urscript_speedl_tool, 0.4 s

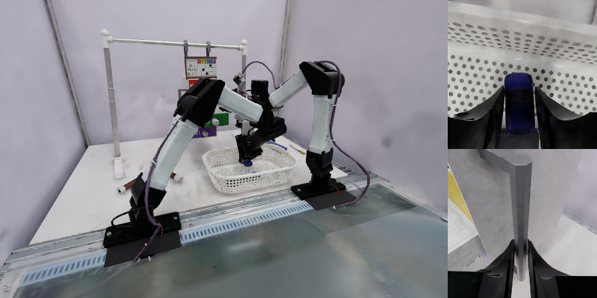R -7 220 1000, -90 -1 44, 44 0 90, 12. L 86 394 795, -35 64 69, 88 -2 47, 32. Camera 456, 0 40 91, 100 0 0

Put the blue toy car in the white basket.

speedl(in_tool([0.000, 0.000, 0.000, 0.00, 0.00, 0.00]), a=5) # right
rq_move(255) # right
speedl(in_tool([-0.021, 0.000, 0.016, 0.01, 0.01, 0.02]), a=5) # left
rq_move(255) # left
